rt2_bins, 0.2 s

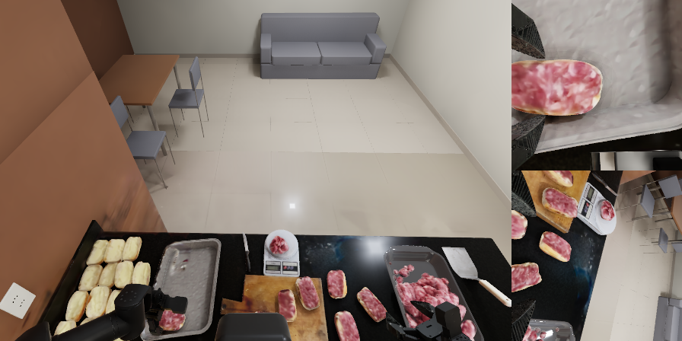R 265 -449 272, 75 30 -59, 37 -93 -1, 95. L 269 361 27, 0 0 -100, -100 6 0, 72. Camera -43 -23 1188, 70 3 -71, 3 -100 -1

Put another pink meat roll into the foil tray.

0 128 128 128 128 128 128 0 129 128 129 128 126 129 56
